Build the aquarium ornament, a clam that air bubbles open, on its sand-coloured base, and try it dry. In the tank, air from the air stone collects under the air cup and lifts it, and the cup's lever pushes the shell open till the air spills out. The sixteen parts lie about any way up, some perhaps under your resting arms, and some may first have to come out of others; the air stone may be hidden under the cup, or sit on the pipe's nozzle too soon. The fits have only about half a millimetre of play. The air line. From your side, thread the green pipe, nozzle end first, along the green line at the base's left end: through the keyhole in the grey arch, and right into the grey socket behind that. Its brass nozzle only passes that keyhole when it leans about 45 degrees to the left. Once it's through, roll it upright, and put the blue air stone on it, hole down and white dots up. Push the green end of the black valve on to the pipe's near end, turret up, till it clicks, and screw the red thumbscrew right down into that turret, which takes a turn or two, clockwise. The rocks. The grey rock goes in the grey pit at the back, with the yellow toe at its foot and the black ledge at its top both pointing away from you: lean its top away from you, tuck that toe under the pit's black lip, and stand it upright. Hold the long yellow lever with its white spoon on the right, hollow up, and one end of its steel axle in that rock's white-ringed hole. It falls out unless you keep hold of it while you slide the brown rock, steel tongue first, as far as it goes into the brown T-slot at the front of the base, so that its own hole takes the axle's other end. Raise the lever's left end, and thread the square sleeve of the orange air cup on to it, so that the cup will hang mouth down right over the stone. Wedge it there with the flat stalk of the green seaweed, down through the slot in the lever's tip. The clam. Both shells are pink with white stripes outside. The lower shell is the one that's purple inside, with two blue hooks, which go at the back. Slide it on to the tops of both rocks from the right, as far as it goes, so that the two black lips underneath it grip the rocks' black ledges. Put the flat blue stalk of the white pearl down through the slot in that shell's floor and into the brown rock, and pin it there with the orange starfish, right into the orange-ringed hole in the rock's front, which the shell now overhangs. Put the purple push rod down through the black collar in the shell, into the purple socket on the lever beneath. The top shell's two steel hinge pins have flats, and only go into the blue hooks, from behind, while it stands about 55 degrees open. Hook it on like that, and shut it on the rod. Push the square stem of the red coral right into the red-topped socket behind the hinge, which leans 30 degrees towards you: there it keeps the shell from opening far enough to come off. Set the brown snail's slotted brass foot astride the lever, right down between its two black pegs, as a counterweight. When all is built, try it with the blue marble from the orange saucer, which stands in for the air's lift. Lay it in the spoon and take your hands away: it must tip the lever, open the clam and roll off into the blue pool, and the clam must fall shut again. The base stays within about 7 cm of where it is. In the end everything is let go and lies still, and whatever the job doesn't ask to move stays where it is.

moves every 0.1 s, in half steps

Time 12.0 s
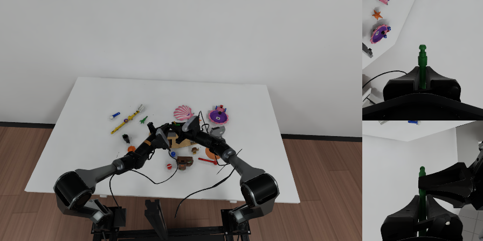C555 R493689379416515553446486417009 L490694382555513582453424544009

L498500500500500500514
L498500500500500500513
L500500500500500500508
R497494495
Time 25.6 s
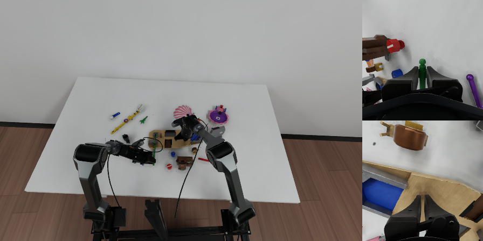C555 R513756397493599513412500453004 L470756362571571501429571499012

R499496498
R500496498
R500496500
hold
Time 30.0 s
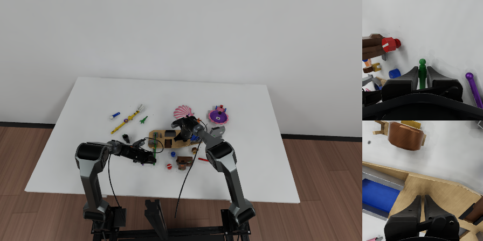C555 R512758397493599514412500452004 L470758364570571502429570501012

R502508499 L499504498
R502508499 L499504498
R502508500 L499504498
R502508499 L499502498
R502508499
R502508499
R502508499
R502508499
R502508500
R502508499
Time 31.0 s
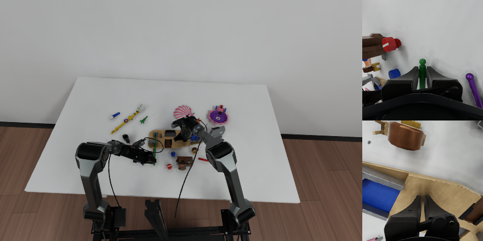C555 R512758397493599514412500452004 L470758364570571501429570500012

R502508499
R502508499
R502508500 L498494501498500501500
R502508500 L497484503496502501500
R502508499 L498486508
R502508499 L497490514
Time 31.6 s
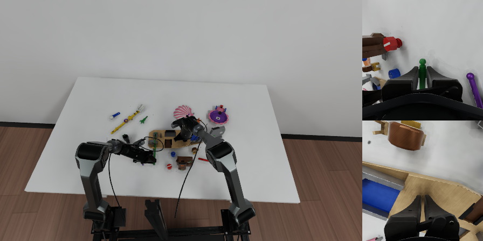C555 R512758397493599514412500452004 L470757364570572499428570498012

R502508499 L498492518
R502508499 L498494524
R502508499 L498494526
R502508499 L498494526
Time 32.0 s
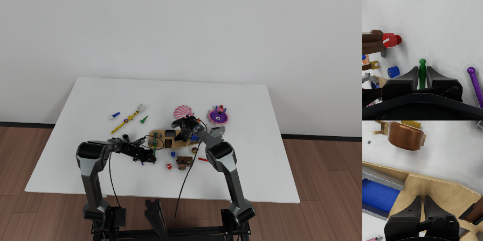C555 R512758397493599514412500452004 L470758366569572498428569497012

R502508499 L499492520
R502508499 L499492514
R502508499 L497492512
R502508499 L499492512
R502508499 L497492512
R502508499 L497492512
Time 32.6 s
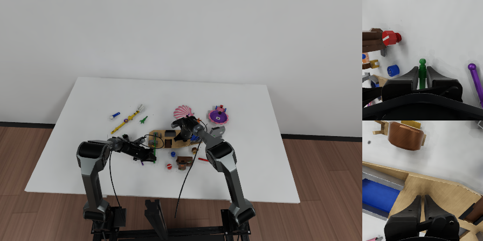C555 R512758397493599514412500452004 L470758367569572498428569497012

R502508499 L498492510
R502508499 L500494510
R502508499 L500494510
R502508499 L498494508
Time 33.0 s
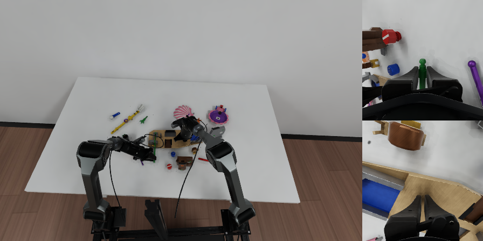C555 R512758397493599514412500452004 L470758367570572498428570498012

R502508499 L499496504
R502508499 L499496504
R502508499 L501496502
R502508499 L501496502
R502508499 L501496502
R502508499 L501496502
R502508499 L501496502
R502508499
R502508499
R502508500
R502508499 L500498508
R502508499 L501498515499500498500
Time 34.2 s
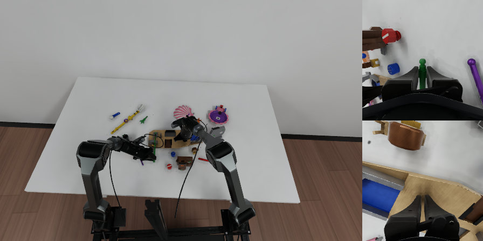C555 R512758397493599514412500452004 L470757368570572499428570498012

R502508499 L500498516
R502508499 L500500518
R502508499 L501500515
R502508499 L504502511497502495500
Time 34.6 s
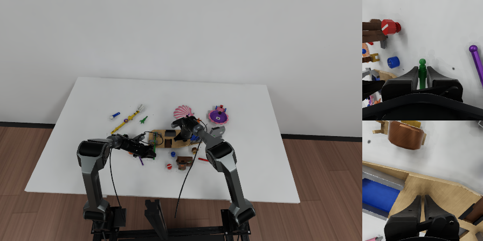C555 R512758397493599514412500452004 L469757372570571500429570498013

R502508499 L503502505
R502508499 L504502501
R502508499 L503502497
R502508499 L503504495
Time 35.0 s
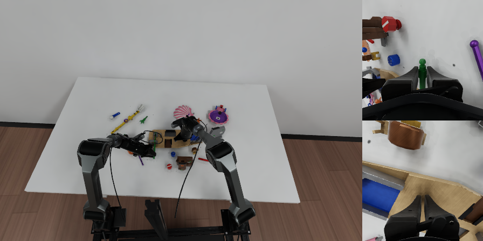C555 R512758397493599514412500452004 L469757373571571499429571498013

R502508499 L503504495
R502508499 L503504495
R502508499 L503502495
R502508499 L503502495
R502508499 L503502495
R502508499 L503502495
R502508499 L503502495
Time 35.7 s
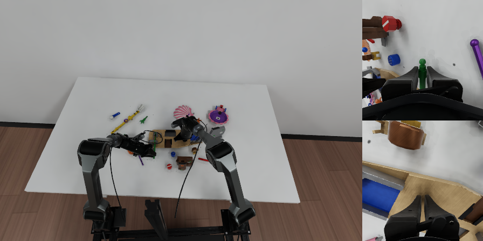C555 R512758397493599514412500452004 L469757373571570499430571498012

R502508499 L503502495
R502508499 L503502495
R502508499 L503502497
R502508499 L501502496
R502508499
R502508499
R502508499
R502508499
R502508499 L500502508
R502508499 L500502516502500500500
R502508499 L498502526
R502508499 L497502530
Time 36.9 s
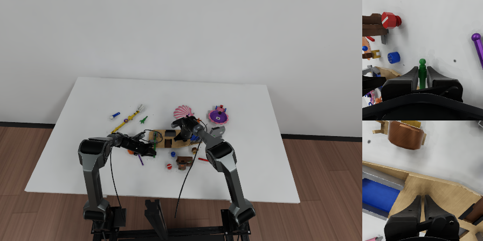C555 R512758397493599514412500452004 L470757375572570499430572498013

R502508499 L496500524
R502508499 L497500520
R502508499 L498498518
R502508499 L497498520
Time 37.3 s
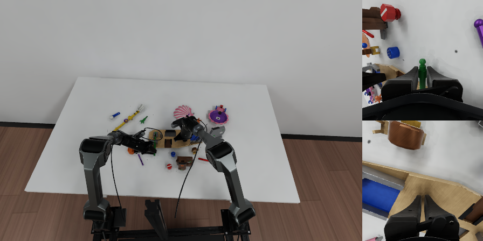C555 R512758397493599514412500452004 L470758378572570499430572498013

R502508499 L497498520
R502508499 L499498522
R502508499 L499498522
R502508499 L498498516
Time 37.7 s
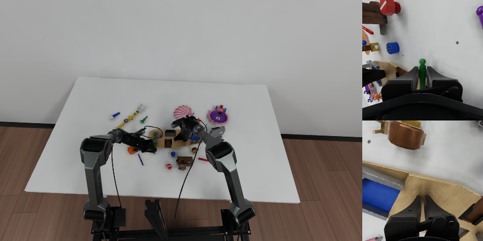C555 R512758397493599514412500452004 L470758380572569499431572498012

R502508499 L497498512
R502508499 L498498510
R502508499 L498500508
R502508499 L498500508
R502508499 L498498510
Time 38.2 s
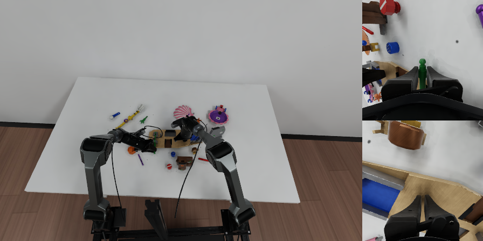C555 R512758397493599514412500452004 L469758380572570498430572499012

R502508499 L498498508
R502508499 L498500508
R502508499 L498500508
R502508499 L499500506
R502508499 L499500506
R502508499 L499500506
R502508499 L499500506
R502508499 L499500506
R502508499 L499500504
R502508499
R502508499 L501498502502500511500
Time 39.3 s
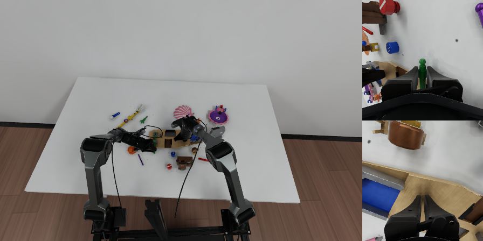C555 R512758397493599514412500452004 L469757381571570498430571499013

R502508499 L504498501503502523500
R502508499 L501498502503500531500
R502508499 L501500502502500533500
R502508499 L501500502502500533500
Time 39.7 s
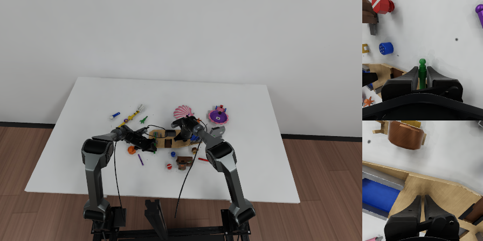C555 R512758397493599514412500452004 L469758381560580498420560499013

R502508499 L501500502504500534500
R502508499 L501500504504500534500
R502508499 L501500504504500534500
R502508499 L501500502502502535500
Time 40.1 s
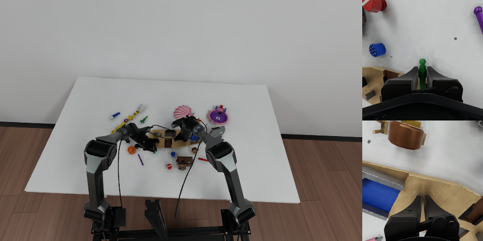C555 R512758397493599514412500452004 L469758381544590497410544499013

R502508499 L500500500502502535500
R502508499 L500500500502502535500
R502508499 L500502500502502533500
R502508499 L500500502502502533500
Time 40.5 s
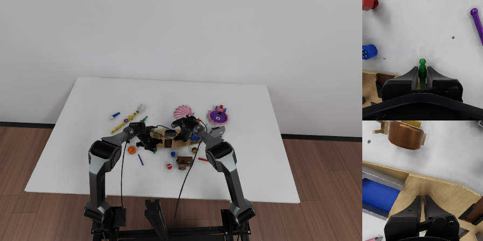C555 R512758397493599514412500452004 L469758381526597497403526499013

R502508499 L500500502502502533500
R502508499 L498500501502502535500
R502508499 L498500501502502535500
R502508499 L498500501502504525500
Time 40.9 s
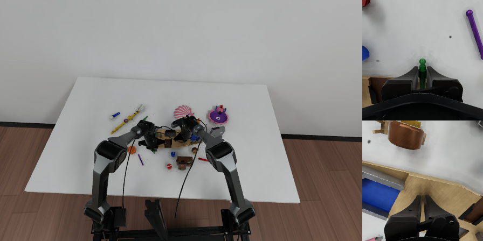C555 R512758397493599514412500452004 L469758381510599497400510499013

R502508499 L498500501503504513500
R502508499 L500500502503504505500
R502508499
R502508499
R502508499
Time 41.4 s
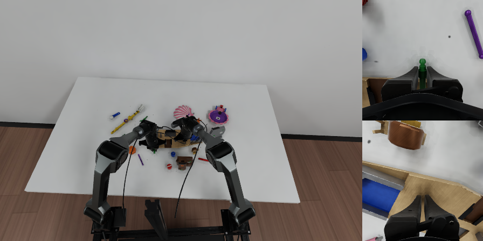C555 R512758397493599514412500452004 L469758381505600497400505499013

R502508499
R502508499
R502508499
R502508499 L500500508501502504500
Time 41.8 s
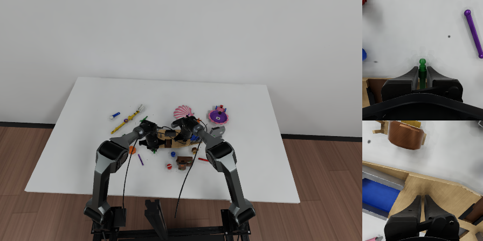C555 R512758397493599514412500452004 L469758381504600498400504499013

R502508499 L501500513502502509500
R502508499 L499498512501500506500
R502508499 L499500512
R502508499 L496500507
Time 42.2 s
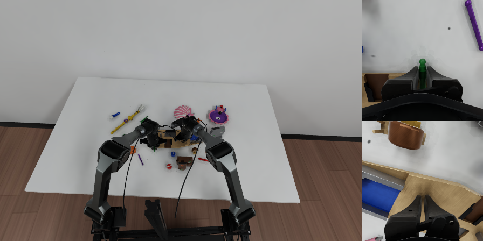C555 R512758397493599514412500452004 L469758384501600499400501500012

R502508499 L496500507
R502508499 L495500505
R502508499 L495500505
R502508499 L497500503
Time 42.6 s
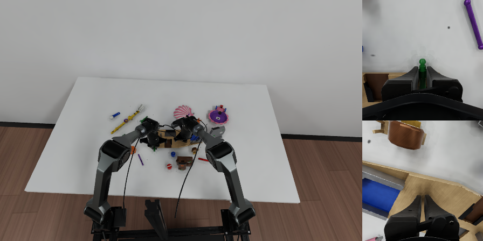C555 R512757397493599514412500452004 L469757384500600498400500500012

R502508499 L497500503
R503508497 L497500503
R503508497
R503508497
R503508497
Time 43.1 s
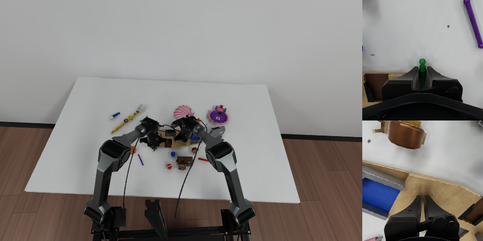C555 R512757397493599514412500452004 L469757385500600498400500500012

R503508497
R503508497
R503508497
R503508497 L500500498
R503508497 L499500494498500500500
R503508497 L499500494
R503508497 L499500496
R503508497 L499500496
R503508497 L499500496
R503508497 L499500496
R503508497 L499500496
R503508497 L499500496
R503508497 L499500496
R503508497 L501500496
R503508497 L501500496
R503508497 L499500496
R503508497
R503508497
R503508497
R503508497
R503508497
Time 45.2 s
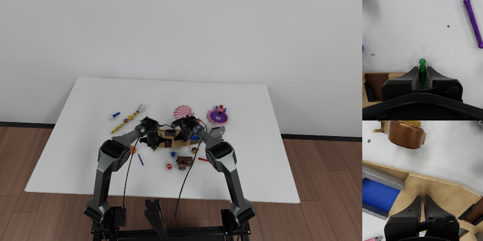C555 R512757397493599514412500452004 L469757385501600498400501500012

R503508497 L499500498500500500514
R503508497 L499500498500500500509
R503508497
R503508497 L499502496
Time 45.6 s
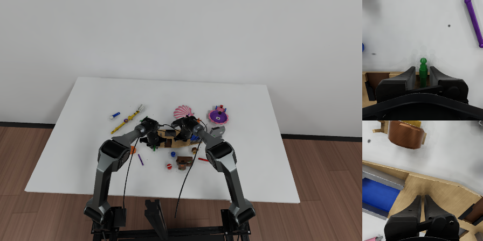C555 R512757397493599514412500452004 L469757385502600498400502500021

R503508497 L499502496
R503508497
R503508497
R503508497
R503508497
R503508497
R503508497
R503508497
R503508497
R503508497
R510474494498502500500 L500472500
R517440490 L504442499501502502500
R554424461499508498500 L545444484509504504500
R589412437502514499500 L587458471519508505500
